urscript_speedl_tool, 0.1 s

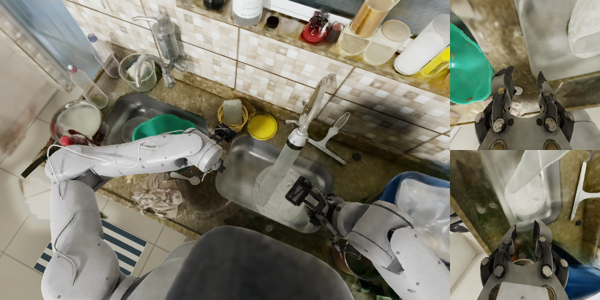R 247 703 96, -18 92 34, 63 -16 76, 34. L -34 816 248, 13 98 14, 78 -1 -62, 42. Camera 872, 0 94 35, 100 0 0

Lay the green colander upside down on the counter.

speedl(in_tool([0.000, 0.000, 0.000, 0.00, 0.00, 0.00]), a=5) # right
rq_move(184) # right
speedl(in_tool([-0.024, -0.083, -0.001, 0.60, 0.01, 0.31]), a=5) # left
rq_move(177) # left
